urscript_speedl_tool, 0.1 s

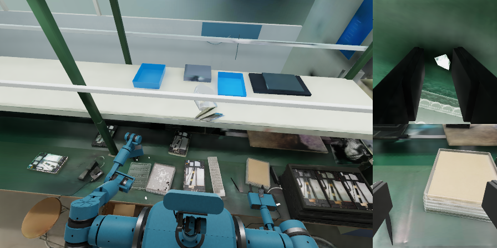R 486 1112 458, 10 34 94, 99 -2 -10, 72. L -384 1240 734, 0 100 -1, 96 0 26, 21. Camera 1252, 2 74 67, 100 -2 0

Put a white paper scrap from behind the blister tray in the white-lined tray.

speedl(in_tool([0.000, 0.000, 0.000, 0.00, 0.00, 0.00]), a=5) # right
rq_move(0) # right
speedl(in_tool([0.000, 0.000, 0.000, 0.00, 0.00, 0.00]), a=5) # left
rq_move(184) # left
